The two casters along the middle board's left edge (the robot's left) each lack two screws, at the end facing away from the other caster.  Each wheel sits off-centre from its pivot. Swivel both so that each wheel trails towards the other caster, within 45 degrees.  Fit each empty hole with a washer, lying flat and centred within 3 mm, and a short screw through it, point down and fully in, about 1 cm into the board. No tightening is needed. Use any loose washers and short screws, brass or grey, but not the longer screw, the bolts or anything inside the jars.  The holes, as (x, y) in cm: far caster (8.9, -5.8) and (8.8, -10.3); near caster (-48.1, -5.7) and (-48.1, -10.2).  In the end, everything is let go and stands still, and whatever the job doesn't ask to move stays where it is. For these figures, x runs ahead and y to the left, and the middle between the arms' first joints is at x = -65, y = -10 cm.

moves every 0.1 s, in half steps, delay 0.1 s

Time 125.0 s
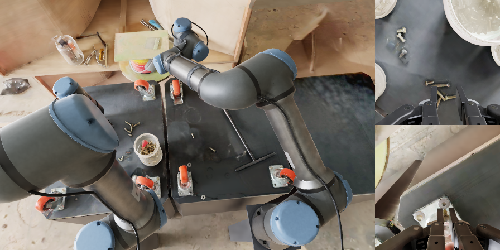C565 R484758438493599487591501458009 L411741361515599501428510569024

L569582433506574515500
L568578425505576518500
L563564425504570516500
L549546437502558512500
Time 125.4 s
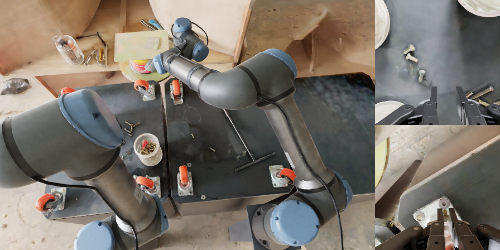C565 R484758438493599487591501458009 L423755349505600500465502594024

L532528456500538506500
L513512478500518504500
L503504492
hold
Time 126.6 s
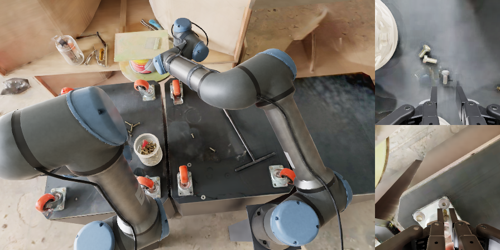C565 R484759438493599487591501458009 L428760342500600500487500599024

R501516502 L500510500500502500500
R501510502 L502510499
R501506502 L502508499
L500510500
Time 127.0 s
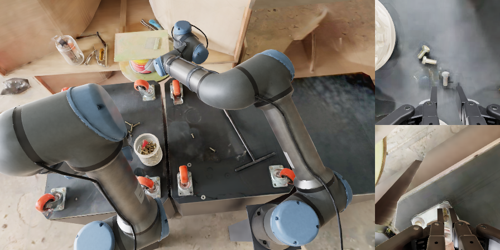C565 R484762438493599486591501458009 L429761342500600500488500599024

L500508500500502500500
L500510500
L500508500
L500510500
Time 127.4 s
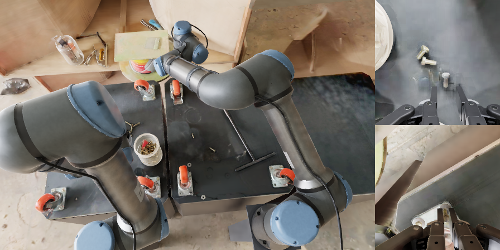C565 R484762438493599487591501458009 L429763342500600500489500599024

L500510500
L500510500
L500508500
R500502500 L500510500
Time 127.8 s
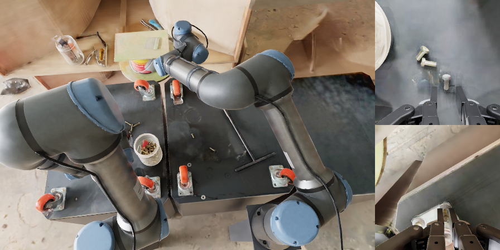C565 R484762438493599487591501458009 L429765342500600500489500599024

R500504500 L500512500
R499504498 L500510500
R501504497 L500506500
R501506497
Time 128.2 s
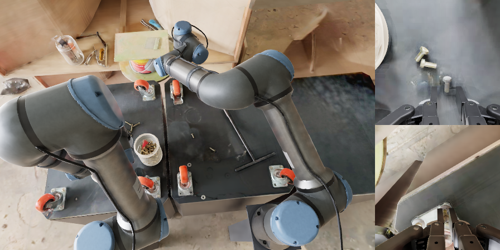C565 R484762438493599487591501458009 L429767341500600500489500599024

R499506498
R500506500
R500506500
R500506500
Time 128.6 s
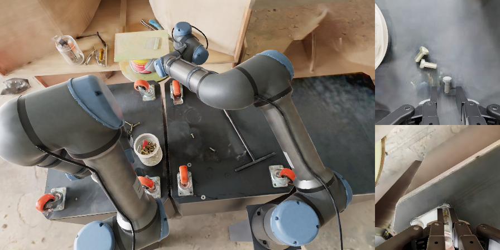C565 R484763438493599487591501458009 L429767341500600500489500599024

R500508500
R500506500
R499506498
R500502500500500500516 L501500502500502500475
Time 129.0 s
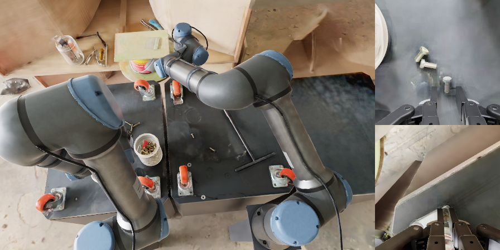C565 R484764438493599487591501458009 L429767341500600500489500599024

R500502500500500500516 L501500502500502500475
R499500498500500500516 L501500502500500500477
R499500498500500500507 L500500500500500500493
L500500500500500500495
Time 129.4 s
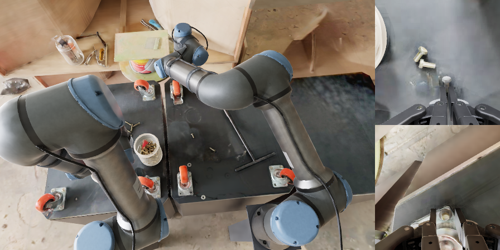C565 R484765438493599487591501458024 L429767342500600500489500599004

L500500500500500500495
R500494500 L500494500500500500495
R501488502 L500490500
R501478502 L500478500
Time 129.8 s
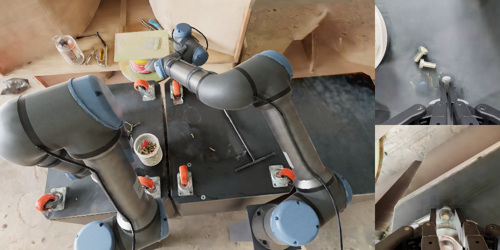C565 R484765438493599487591501458025 L429767342500600500489500599004

R502468506 L500472500
R502464506499516498500 L498466501
R503464507499534496500 L500468500
R502464506496546495500 L498468501
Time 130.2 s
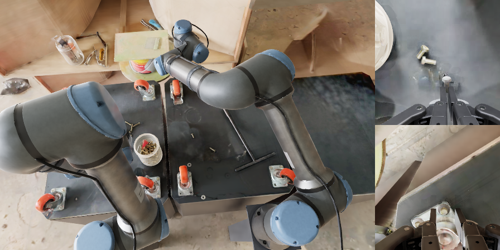C565 R484760439493599486587499450025 L429761342500600500490500599004

R503464507496544495500 L498466501
R502464506496544495500 L498466501
R502464506498544494500 L498466501
R502464506498544494500 L499468503
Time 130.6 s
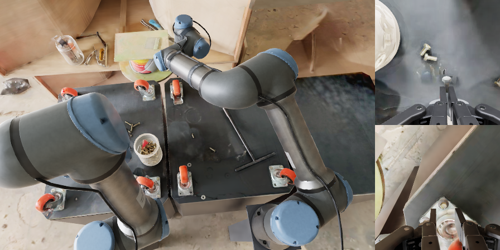C565 R485754439492599486569495427025 L429755341500600500490500599005

R502464506498544494500 L499466503
R503464507498544494500 L499466503
R502464506498544494500 L498466501
R502464506498544494500 L498468501
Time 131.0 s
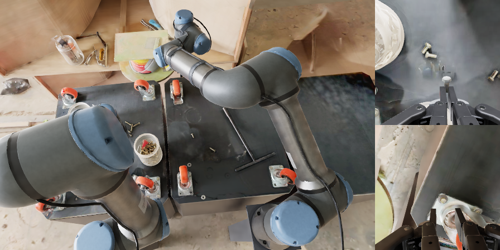C565 R485749440492599486549492413025 L429750342500600500490500599005

R502464506496544495500 L498466501
R503464507495544493500 L499466503500482500495
R503464507495544493500 L499466503500466500495
R502464506498544494500 L498468501500454500495
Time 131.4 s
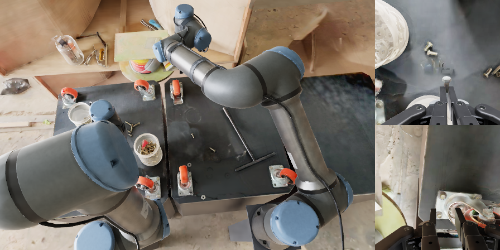C565 R485743441493599486519487403025 L429743342500600499480501598005

R504464505498544494500 L500466500502456499495
R503476503499532496500 L500476500502468499495
R501488502499520496500 L501484502500482500495
R501494502500510500500 L498494501500492500495
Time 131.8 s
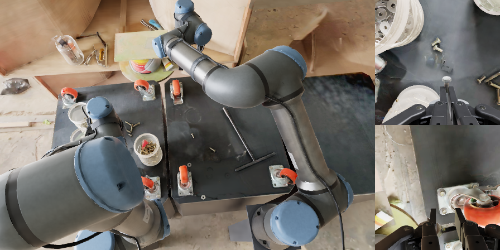C565 R486739442492599486497486401025 L429739341500600500460500592005

R501494502499510498500 L499492503500492500495
R500496500500510500500 L498494501500492500495
R500496500499510498500 L500494500500492500495
R500498500499510498500 L500494500500492500495
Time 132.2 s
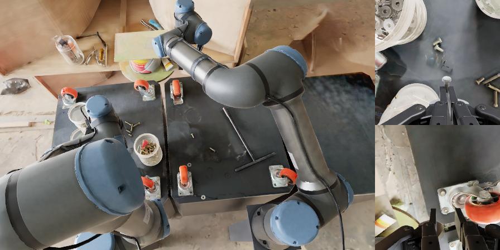C565 R486739442492599486491486401025 L429738342500600499456501590005

R498496501499510498500 L500492500500492500495
R500500500499510498500 L500492500500492500495
R499500498499510498500 L499492503500492500495
R499500498499510498500 L501494502500492500495
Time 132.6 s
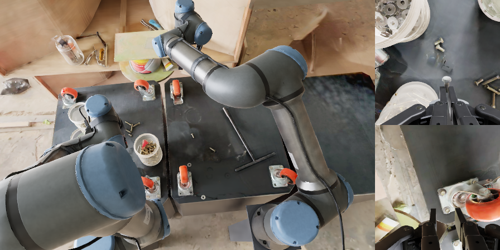C565 R486738442492599486485485402025 L429737342500600499452501588005

R499500498500508500500 L501494502500494500495
R498498501499524496500 L500496500501460502495
R498498501496544495500 L500498500500426500495
R498496501498536494500 L500498500500400500495
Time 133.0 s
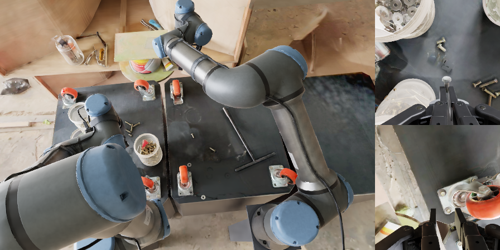C565 R486738442492599487474485405025 L429737342500600499439501579005

R499502498499516498500 L500500500500402500495
L500498500501400502495
L500500500500400500495
R499496498 L499500498500400500495
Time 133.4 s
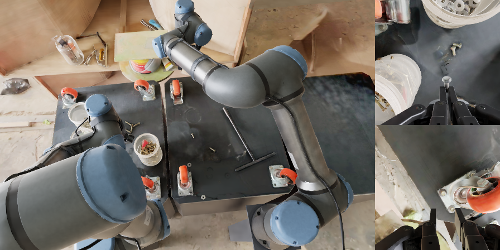C565 R486739442493599487462485409025 L429736342500600500404500527005

R499496498 L500500500500402500495
L500500500500402500495
L500500500500402500495
L500500500500400500495
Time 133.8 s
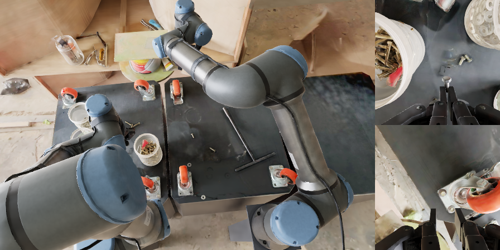C565 R486738442493599487462485409025 L429736342500600500407500464005

L500500500500400500495
L500500500500438500495
L500500500500474500495
hold
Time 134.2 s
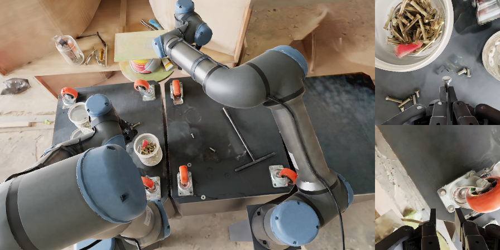C565 R486738442492599487462485409025 L428736342500600500436500423005

hold
L503502514500494494495
L508504548496476478495
L508508593493454458495
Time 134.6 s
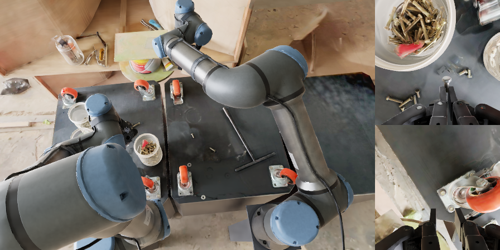C565 R486738442492599487463485409025 L429737343503600500438501421005

L503506627487436443495
L495504639485430437495
L487498625483434444495
L486498587488454462495
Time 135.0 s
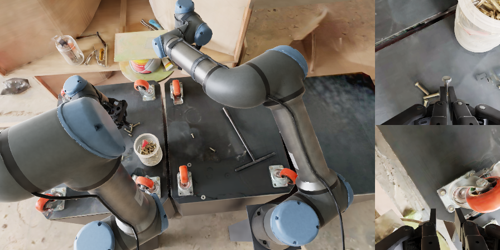C565 R486738442492599487463485409025 L429738365537593500475510404005

L491498540494478483495
L497500510499496496495
hold
hold
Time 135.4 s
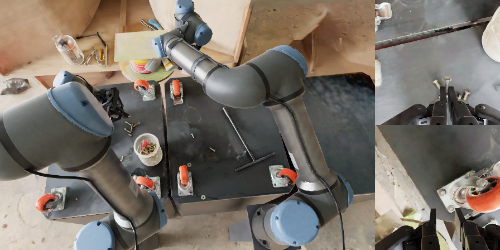C565 R486738442492599487463485409025 L428737373548588502490508401005

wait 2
L528498494498492494495
L587498476493478481495
L640494458486464469495
L627492458487468471495
L566494477492482484495
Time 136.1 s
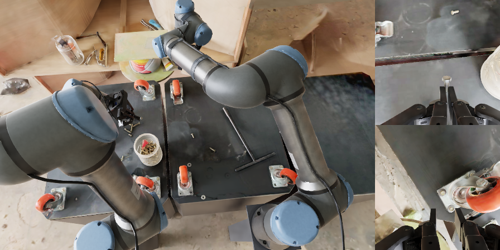C565 R486738442492599487463485409025 L444737368558582505505502400005

L517498494499496496495
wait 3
R497500499
R488504496501504502500
R477508490503512503500
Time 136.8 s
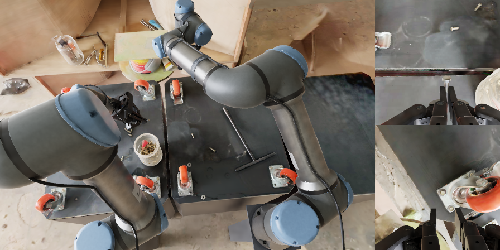C565 R485738441492599487462485409025 L449737367561579506510500400005

R466512483505518507500
R457512476505524509500
R447514469507528512500
R439516459506532515500
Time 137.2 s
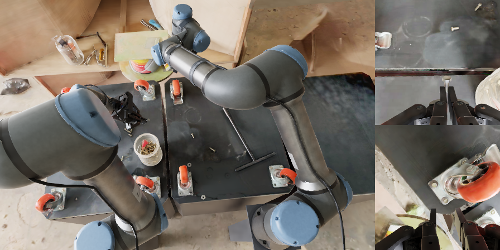C565 R479740438487599491452486413025 L449737367561579506510500400005

R436514449505536518500
R436512439503538520500
R437506430501540521500
R440504420500542523500
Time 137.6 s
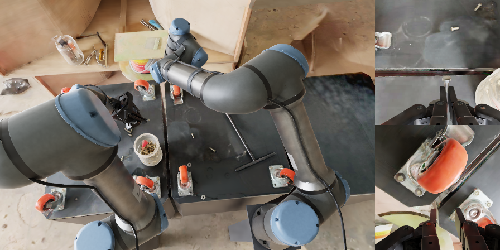C565 R466743427472596500433481428025 L449737367561579506510500400005

R443498412497542527500
R452494403494542528500
R459486398492540529500
R468482392490538530500
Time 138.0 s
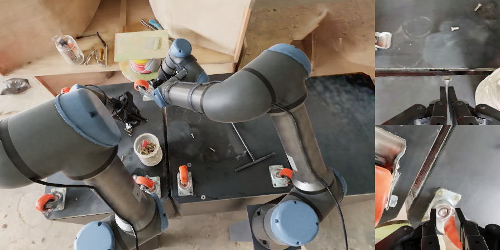C565 R458742412459591506422468446025 L449737367561579506510500400005

R475476390488536530500
R484472389483532530500
R491470392483528528500
R497468396482526526500
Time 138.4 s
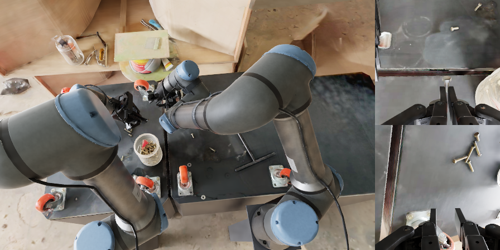C565 R453738391444582509420449467025 L449737367561579506510500400005

R504468402481522524500
R507468412483520522500
R510472424486516518500
R509476439489512515500
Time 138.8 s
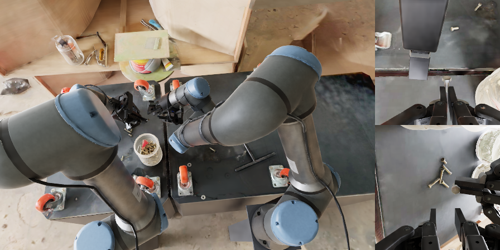C565 R454732374433574509426435485025 L449737367561579506510500400005

R508482454490508512500
R506490472494504507500
R502496489
hold
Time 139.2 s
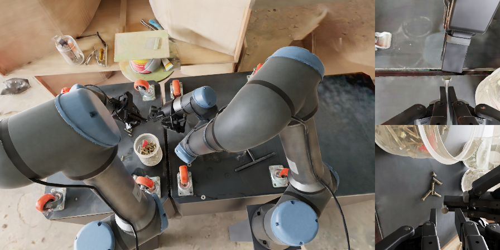C565 R455729366429570508430429492025 L449737367561579506510500400005

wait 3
R496506501
R489512500
R485516499
R485518499
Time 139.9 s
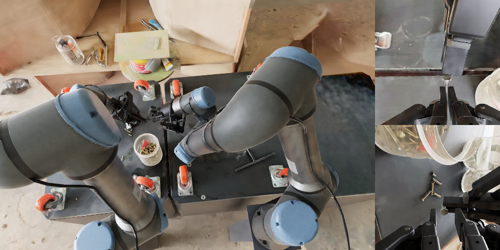C565 R454730366429570508430429492025 L449737367561579506510500400005

R487514501
R489514500
R494508500
R496508500
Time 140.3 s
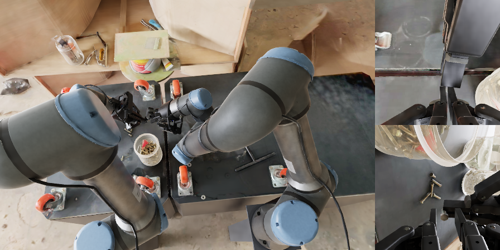C565 R452732366429570508430429492025 L449737367561579506510500400005

R498504501
R498504501
R498502501500500500475
R500504500500500500475
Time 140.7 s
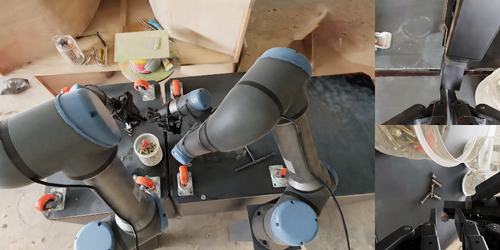C565 R451733366429570509430429492024 L449737367561579506510500400004

R500504500500500500476
R499500498498500501491
R499500498498500501492
R499500498500500500492
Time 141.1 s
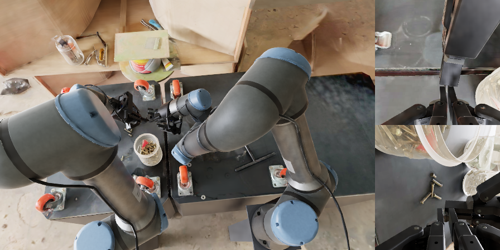C565 R451733366429570508430429493009 L449737367561579506510500400005

L503500501499500498520
L501500502499500498520
L503500501499500498520
L498500501500500500508
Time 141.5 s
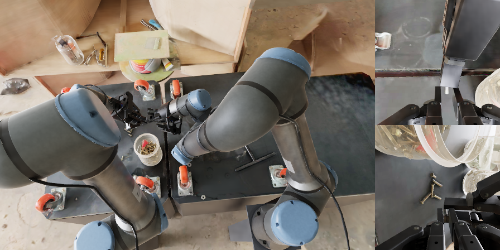C565 R451733366429570509430429492009 L449736367561579506510500400025

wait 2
L496496500
L494492500
R504496499 L487484501
R506494500 L483480500
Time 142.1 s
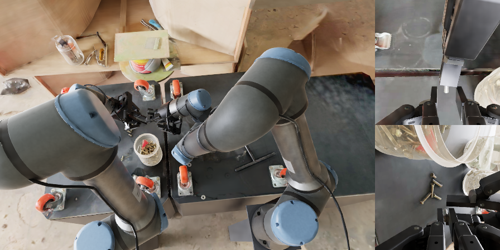C565 R451733366429570509430429492009 L449735366561579505510499400024

R506494500 L485484499
R511490500 L485482499
R517484500 L483480500
R523478498 L478474500
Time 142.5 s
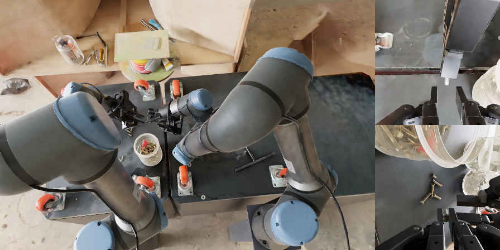C565 R453731366429570509430429492009 L446732366561579506510500400024

R523480498 L478474500
R516484498 L485484501
R511488502 L492492501
R509492501
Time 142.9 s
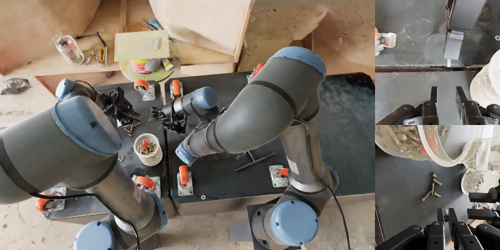C565 R456728365429570509430429492009 L443729366561579506510500400024

R509494501
R508494499
R507494502
R504494500
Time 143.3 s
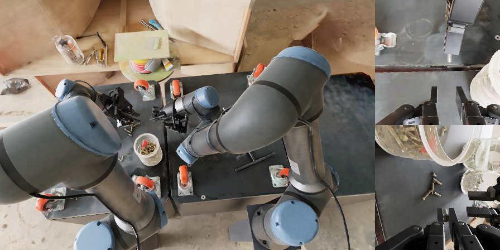C565 R457727365429570509430429492009 L443729366561579506510500400024

R504496500
R504496500
R506496500
R505496502
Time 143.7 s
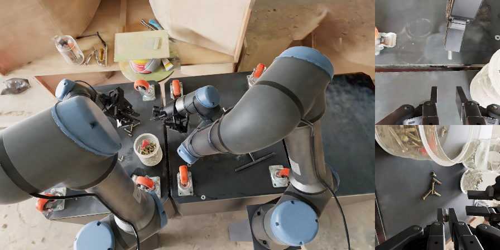C565 R458726365429570509430429492009 L443729366561579506510500400024

R506496500
R504496500
R504494500
R505494502
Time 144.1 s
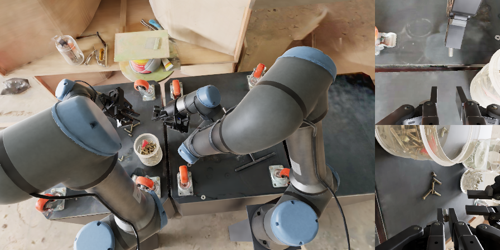C565 R459726365429570509430429492009 L443729366561579506510500400024

R507496502
R506496500
R504496500
R503496501
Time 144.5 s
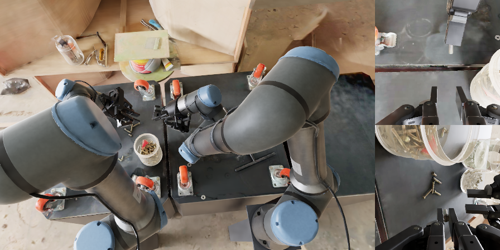C565 R460725365429570509430429492009 L443729366561579506510500400024

hold
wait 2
R503498490499500498492
R507490463499496492492
R517484425499490481492
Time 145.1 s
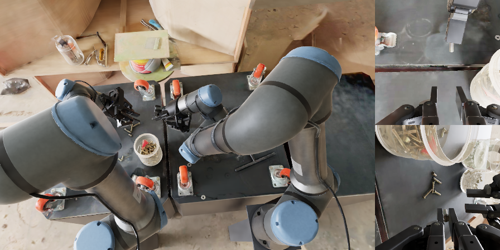C565 R460725364430571508429430492009 L443729366561579506510500400024

R535478388502484471492
R558480365506478464492
R585486350509474460492
R609498352510472458492
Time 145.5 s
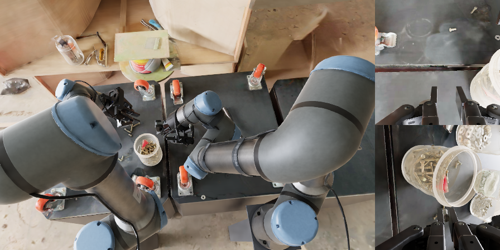C565 R468721343443582503418445483009 L443729366561579506510500400024

R628510364510472458492
R632518386510472460492
R625522412513472465492
R601522438512478474492
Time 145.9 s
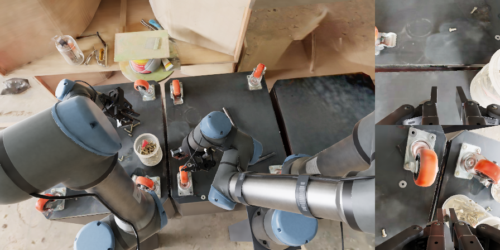C565 R491723320467594500412469465009 L443729366561579506510500400024

R566516464507486485492
R529508485502494493492
R507502497
hold
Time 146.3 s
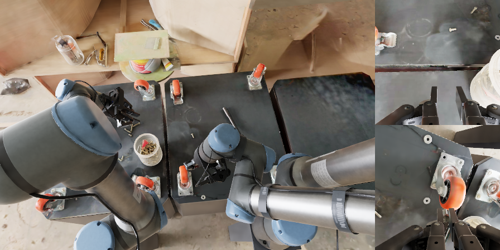C565 R502726313476597502412479456009 L443729366561579506510500400024

hold
hold
R495512491501498497492
R487538471505494492492
R481570443509486484492
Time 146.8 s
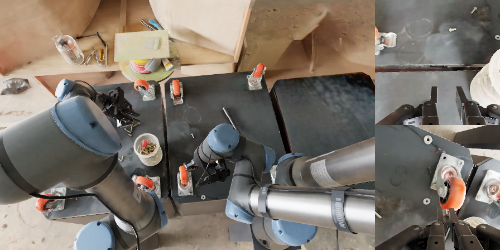C565 R501727312477597502413480456009 L443729366561579506510500400024

R480588424514480480492
R485588422516478481492
R492574433518480485492
R498548456514488491492
